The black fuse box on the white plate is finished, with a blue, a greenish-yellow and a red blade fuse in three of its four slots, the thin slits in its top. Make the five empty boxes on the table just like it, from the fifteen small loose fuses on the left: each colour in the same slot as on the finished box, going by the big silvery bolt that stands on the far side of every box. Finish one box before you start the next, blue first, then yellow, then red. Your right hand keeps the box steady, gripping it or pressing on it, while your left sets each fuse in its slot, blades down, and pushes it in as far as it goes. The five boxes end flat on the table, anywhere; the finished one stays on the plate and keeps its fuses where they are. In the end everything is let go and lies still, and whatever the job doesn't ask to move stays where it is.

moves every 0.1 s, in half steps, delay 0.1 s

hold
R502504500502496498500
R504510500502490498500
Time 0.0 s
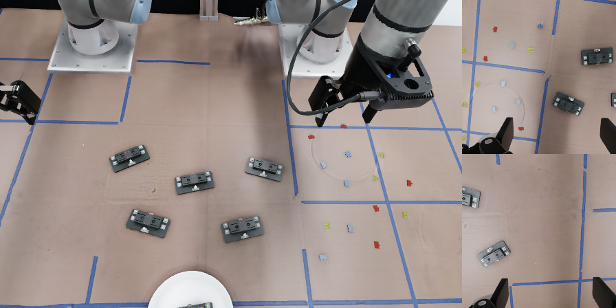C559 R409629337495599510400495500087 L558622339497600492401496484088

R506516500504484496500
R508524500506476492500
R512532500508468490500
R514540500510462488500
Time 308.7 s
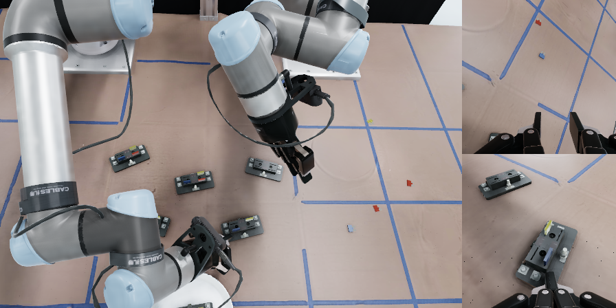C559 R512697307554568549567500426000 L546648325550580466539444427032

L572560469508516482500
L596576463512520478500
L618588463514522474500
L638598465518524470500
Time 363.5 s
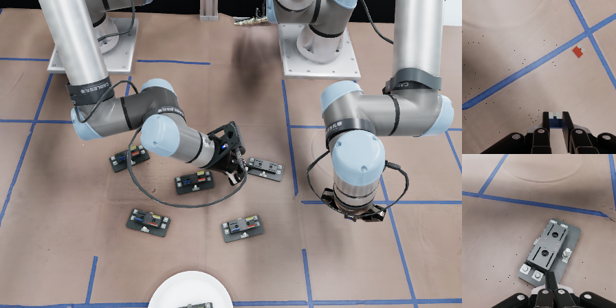C559 R525697354566573516524500403000 L582682318530595499585473455017

L480460508450486534490
L480460510452486536490
L480458510452488536490
L478458512452490536490
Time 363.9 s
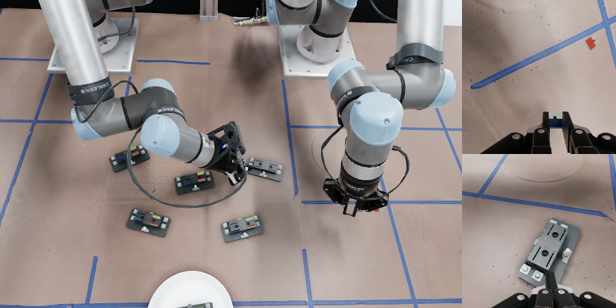C559 R525697354566573516524500403000 L580678319516597480591478466017

L478458512454492538490
L478458512454492538490
L478458512454494538490
L484466510466496530490
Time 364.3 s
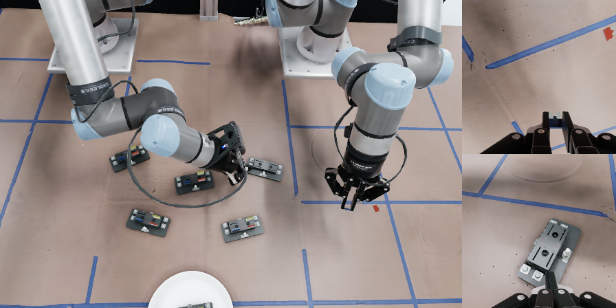C559 R525697354566573516524500403000 L577674321503593463595486473017

L488474506476498520490
L494484504486498512490
L498490502492500506490
L500492500
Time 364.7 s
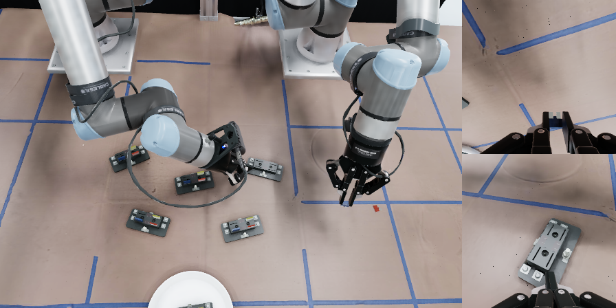C559 R525697354566573516524500403000 L575671321495589454597492475017

L500494500
L500494500
L500496498
L502496498
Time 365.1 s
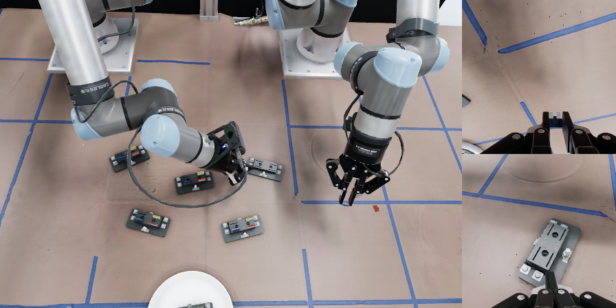C559 R525697354566573516524500403000 L575671322495588453597492475017

L502496498
L502496498
L502496500
L502496500
L502496500
L500496500
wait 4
L488504504
L456520518498500500490
L410540539494500502490
L361560571492500506490
L321576604488500510490
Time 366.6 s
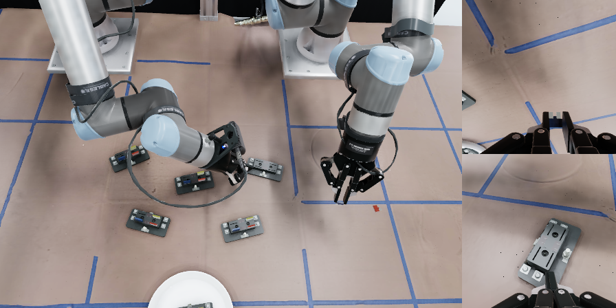C559 R525697354566573516524500403000 L569673324494587451597492475016

L299582636488500512490
L339564615490500510490
L345558631490500512490
L359548637490500512490
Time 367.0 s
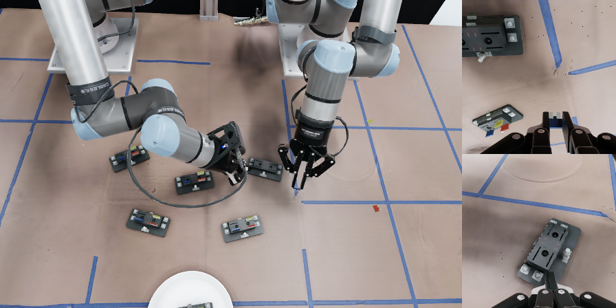C559 R525697354566573516524500403000 L547682338491584447597495475016

L373540637490500514490
L399530617492500512490
L433520583494500508490
L462512552
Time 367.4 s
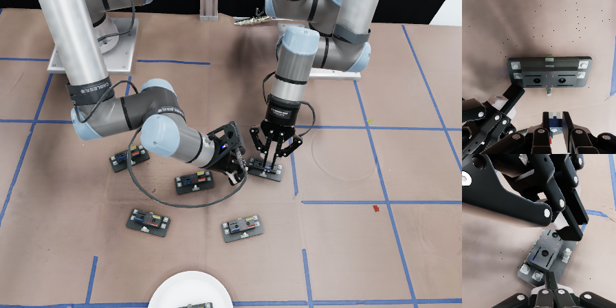C559 R525697354566573516524500403000 L533686353486581444597499475016

L480508528
L492506514
L496504506
L498504504
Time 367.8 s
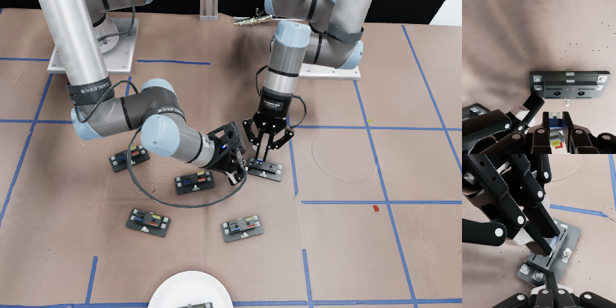C559 R525697354566573516524500403000 L530687356486581443597500475016

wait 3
L500508502
L502510502
L502514502
L502514500
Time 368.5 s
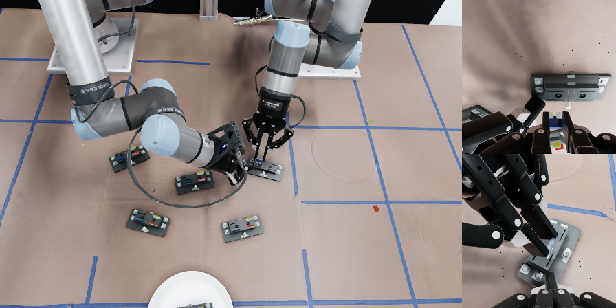C559 R525697354566573516524500403000 L530687357486581443597500475016

L502514500
L502514500
L502512500
L502512500
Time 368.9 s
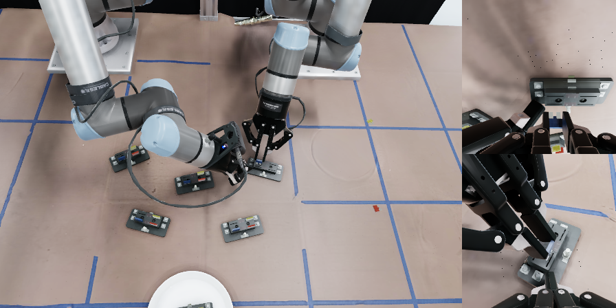C559 R525697354566573516524500403000 L530689357486581443597500476016

L500510500
L500510500
L500510500
L500508500
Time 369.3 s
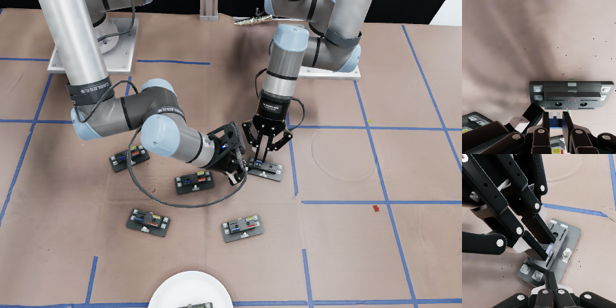C559 R525697354566573516524500403000 L530690357486581443597500476016

L500508500
L500506500
L500506500
L500506500
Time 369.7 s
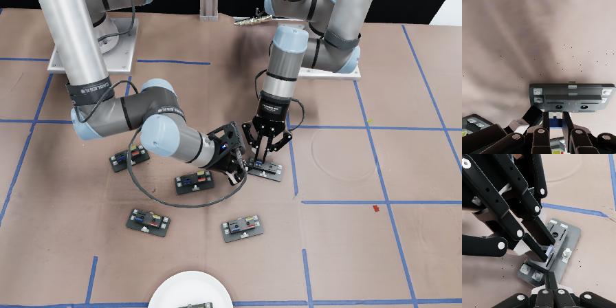C559 R525697354566573516524500403000 L530691357486581443597500476016

L500504500
hold
L500502500
L500502500
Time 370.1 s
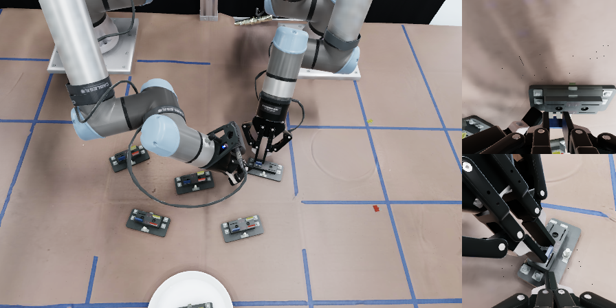C559 R525697354566573516524500403000 L530692357486581443597500476016

L500504500
hold
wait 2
L500504500
hold
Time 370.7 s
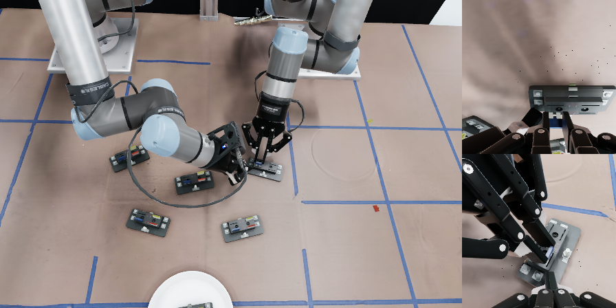C559 R525697354566573516524500403000 L530692357486581443597500476016

L500504500
L500506500
L500506500
L500506500
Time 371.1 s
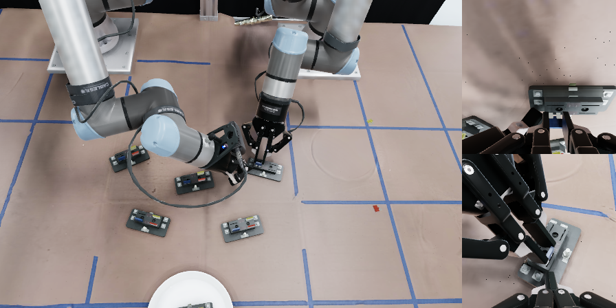C559 R525697354566573516524500403000 L530692357486581443597500476016

hold
hold
hold
hold
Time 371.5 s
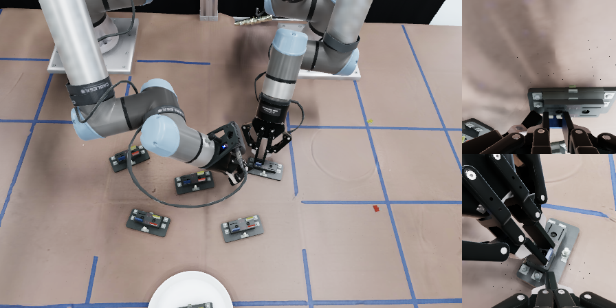C559 R525697354566573516524500403000 L530693356486581443597500475016

hold
hold
hold
L500500498
hold
L500502498
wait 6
L500500500500500500514
L500498500500500500508
L500488498512500498508
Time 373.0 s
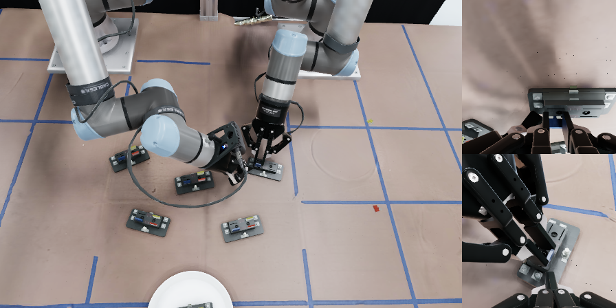C559 R525697354566573516524500403000 L530693356486581443597500475016

L500476498522500494508
L500470496528500494507
L500474496536500490492
L498480498540500490495
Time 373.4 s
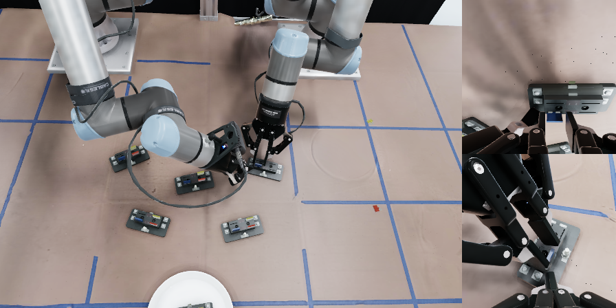C559 R525697354566573516524500403000 L530691356487586450597500475024

L498488498538498490495
L498492498536498490483
L498496498534498492485
L500498498532498492488
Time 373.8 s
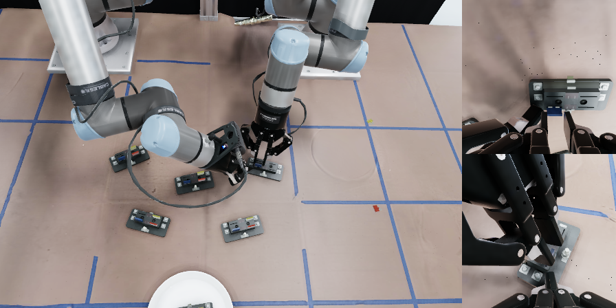C559 R525697354566573516524500403000 L530690355491593464597500476020

L500500498530500492488
L500502500522500494494
L500504500514500496500
L500506502508500498500
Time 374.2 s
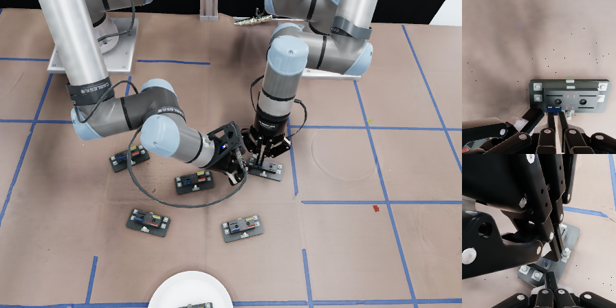C559 R525697354566573516524500403000 L530690355494597475597500476007

L500506502
L500506502
L500506502
L500506502
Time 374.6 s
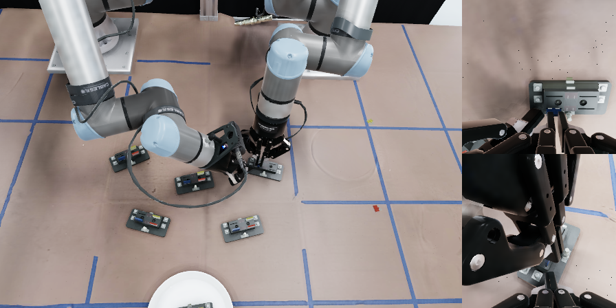C559 R525697354566573516524500403000 L530691355494597476597500476007

L500506502
L500506502
L500506502
L500504502
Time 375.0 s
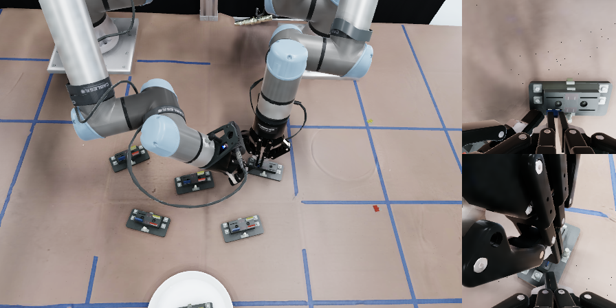C559 R525697354566573516524500403000 L530691355494597476597500476007

L500504502
L500502504
L500502504
L500502504
L500502504
L500502504
L500502504
L500502504
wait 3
L500488502500500500525
L500476500500500500525
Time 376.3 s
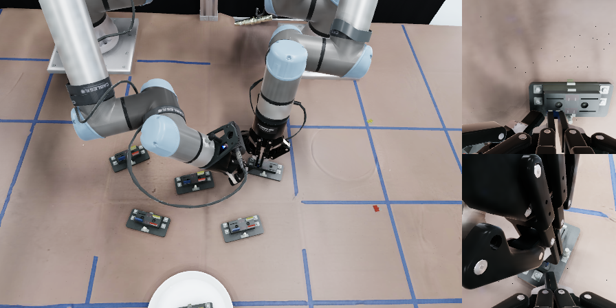C559 R525697354566573516524500403000 L530691355494597477597500476007

L500470500500500500525
L500470498502484502525
L500472496502468504517
L502478496504452506500
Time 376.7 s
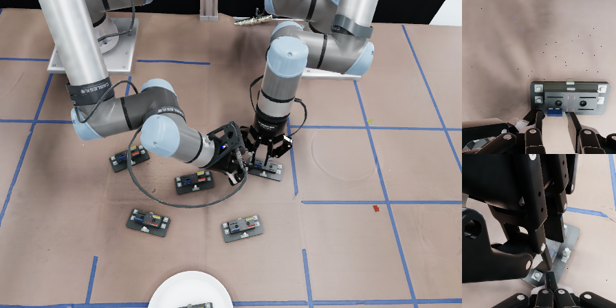C559 R525697354566573516524500403000 L530689355494597477598501479033

L502482496504442508500
L502486498504438510500
L502488498504436510500
L504488498504434510500
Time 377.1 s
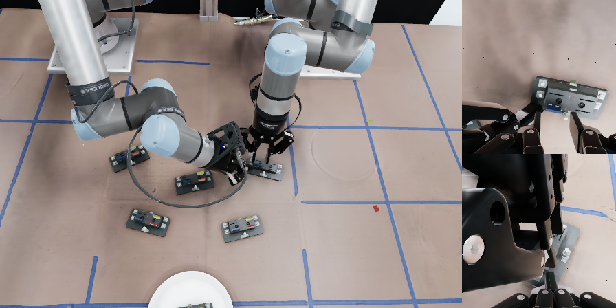C559 R525697354566573516524500403000 L530687356497598478600504503032

L504488498504434510500
L504488498504432510500
L504488498504432510500
L504488498504432510500
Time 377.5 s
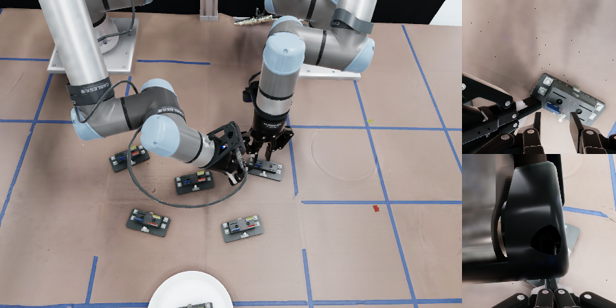C559 R525697354566573516524500403000 L531687356498598480595508531032

L504488498504432510500
L504486498504432510500
L504486498504432510500
L504486498504434510500
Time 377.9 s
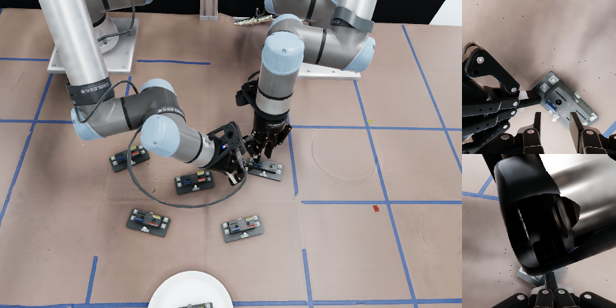C559 R525697354566573516524500403000 L531686356500598482582511556032

L504488498504434508500
L504490498502450506500
L502492498500466504500
L502492496500480502500
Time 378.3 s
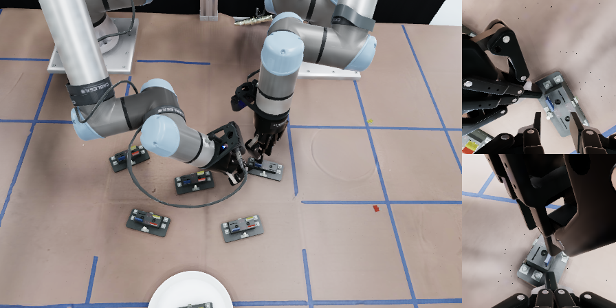C559 R525697354566573516524500403000 L532685356501599484565512575032

L500494496500490502500
L500494496
L500494496
L500494496
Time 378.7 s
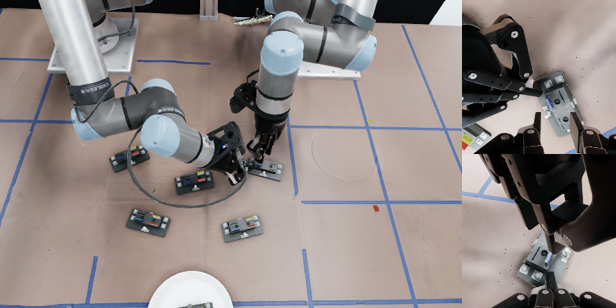C559 R525697354566573516524500403000 L532685357501599484562512577032

L500494496
L500496496
L500496496
hold
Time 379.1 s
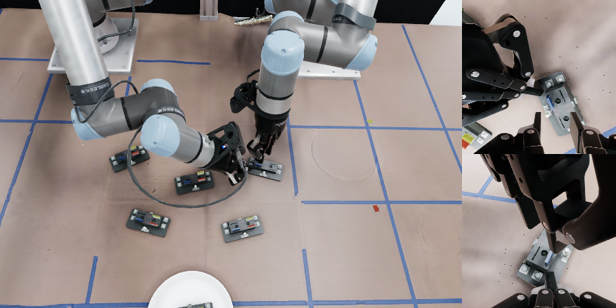C559 R525697354566573516524500403000 L532684356501599484562512577032

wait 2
L506502500500496500500
L518502500500488500500
L540504500500476502500
L568506501502460504500
L596508503502444506500
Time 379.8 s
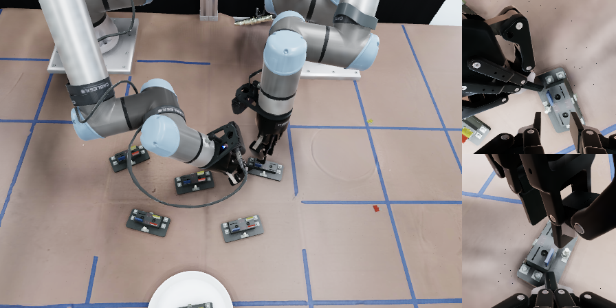C559 R525697354566573516524500403000 L535684356501599484557512581032

L622510507504426508500
L644512515504410508500
L662516523506396510500
L676518536506384512500
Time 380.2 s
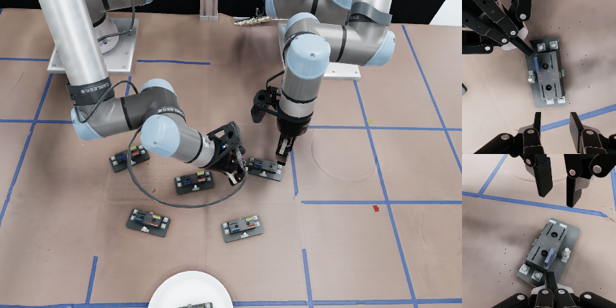C559 R525697354566573516524500403000 L550685356503599486528513595032

L686520548506374512500
L689522562504366512500
L689522574504358512500
L685524586504354512500
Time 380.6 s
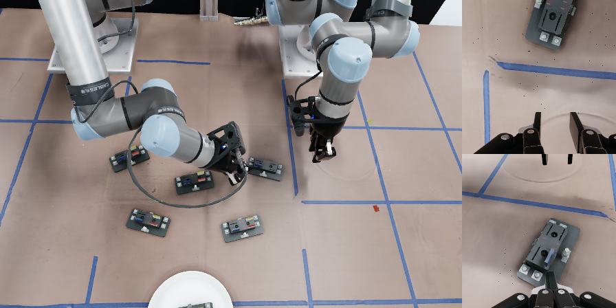C559 R525697354566573516524500403000 L572687362505599490476511596032

L677524598504350512500
L667526606504350512500
L653526611504352512500
L637526615504354510500
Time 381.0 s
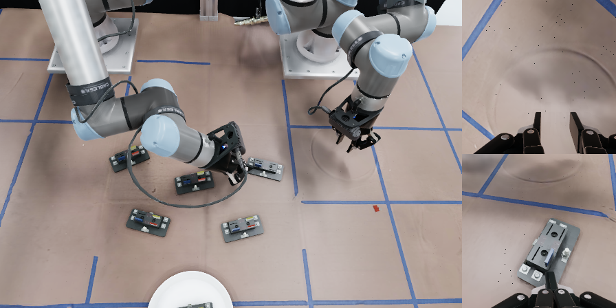C559 R525697354566573516524500403000 L594690373505600494423507564032

L621526615504360510500
L603526613504366510500
L587524609504376508500
L573522601504388508500
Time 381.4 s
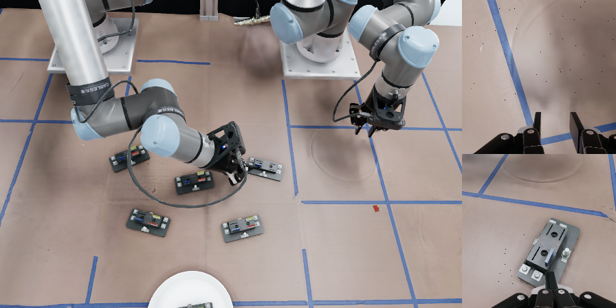C559 R525697354566573516524500403000 L608692386503600498401503511032

L557520589502400506500
L545518576502416506500
L533516560502432504500
L522512544502450504500
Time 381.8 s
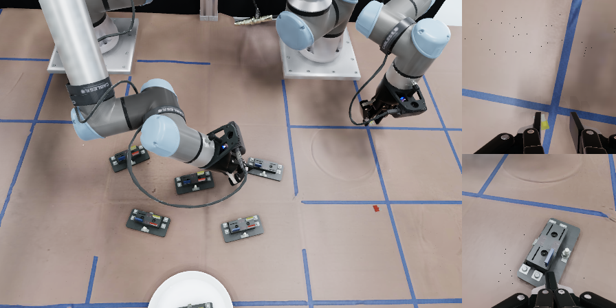C559 R525697354566573516524500403000 L615695396501600499404501472032

L512508530502468502500
L506506518502482502500
L502504510500490500500
L500504506
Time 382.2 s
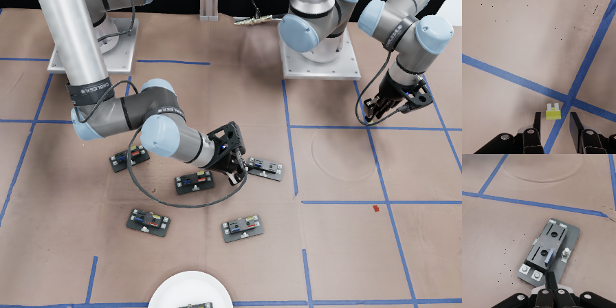C559 R525697354566573516524500403000 L617695399500600500409500459032

L498504504
hold
hold
hold
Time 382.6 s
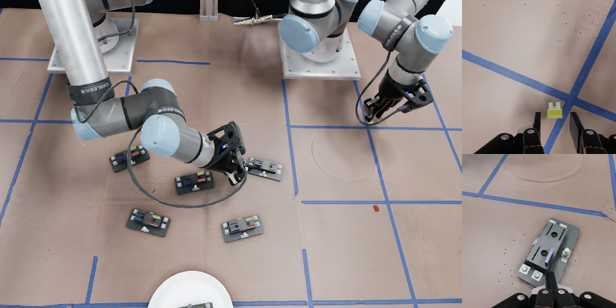C559 R525697354566573516524500403000 L617696400500600500409500458032

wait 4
L500502500
L502504498502498500500
L502506498502496500500
L502508498
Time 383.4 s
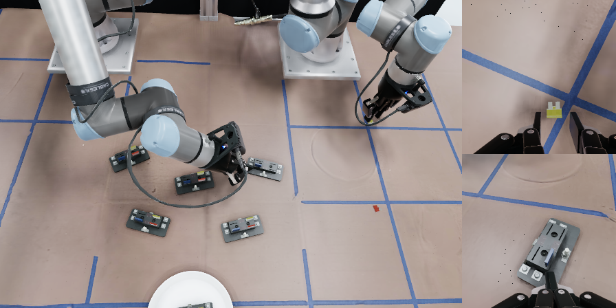C559 R525697354566573516524500403000 L617696400500600500409500458032

L504508496500494500500
L504508496
L504508496
L502506496
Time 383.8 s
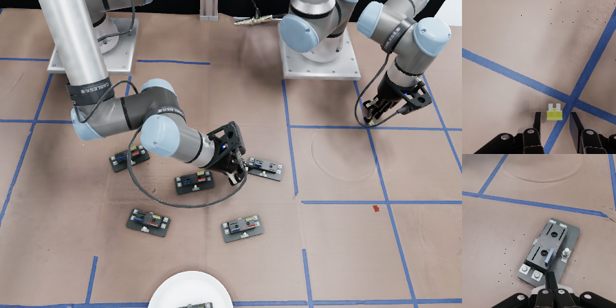C559 R525697354566573516524500403000 L617697399500600500410500456032

L502506498
L500506498
L500506500
L500508500
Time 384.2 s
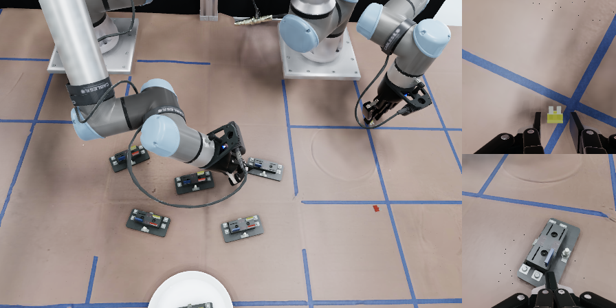C559 R525697354566573516524500403000 L617698399500600500410500455032

L500508500
L500508500
L500508500
L500506500
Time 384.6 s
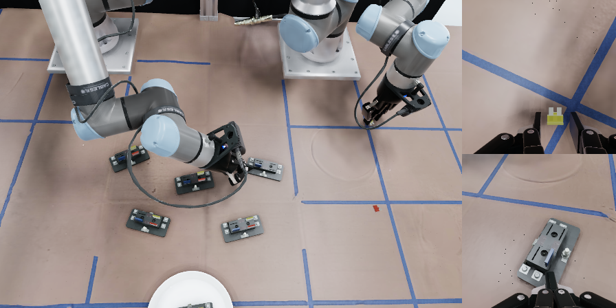C559 R525697354566573516524500403000 L617699399500600500410500455032

L500504500
hold
hold
hold
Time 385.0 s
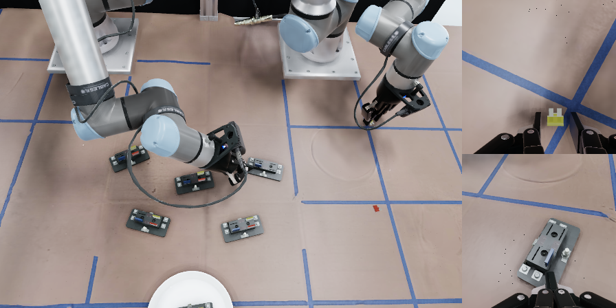C559 R525697354566573516524500403000 L617699399500600500410500455032

hold
L500500500500498500468
L500500500500498500468
L500500500500498500468
hold
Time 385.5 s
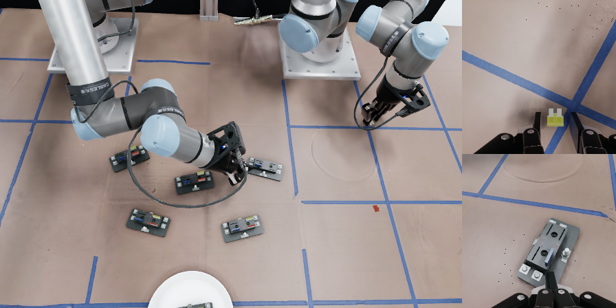C559 R525697354566573516524500403000 L617699399500600500411500455025

L500500500500500500476
L500500500500500500484
L500500500500500500484
L500500500500500500484
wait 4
L500496500
L500492500
L500492500500548500490
L502492500500594500490
